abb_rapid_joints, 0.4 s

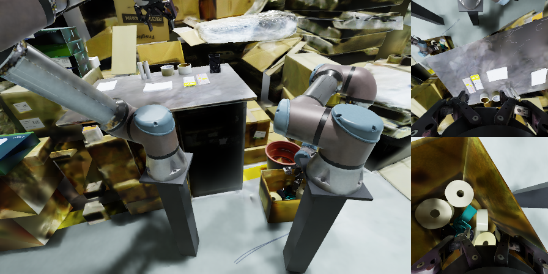R joints 60 -1 111 -182 -91 -92, 324 -325 184, -28 14 -95, -84 45 31, 68. L joints 73 -126 112 -102 -82 -14, 370 341 1080, 46 0 -89, 2 100 0, 88. Camera -475 19 1159, 79 17 -58, 16 -98 -8
T_ROB_R: MoveAbsJ [59.7,-0.6,110.6,-181.6,-91.4,-91.6], vmax, fine, tool0;
T_ROB_R: g_MoveTo 67.8;
T_ROB_L: MoveAbsJ [72.6,-126.1,111.8,-101.5,-82.1,-14.2], vmax, fine, tool0;
T_ROB_L: g_MoveTo 87.6;

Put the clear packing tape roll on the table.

T_ROB_R: MoveAbsJ [59.0,8.9,103.6,-183.4,-91.2,-91.5], vmax, fine, tool0;
T_ROB_R: g_MoveTo 68.0;
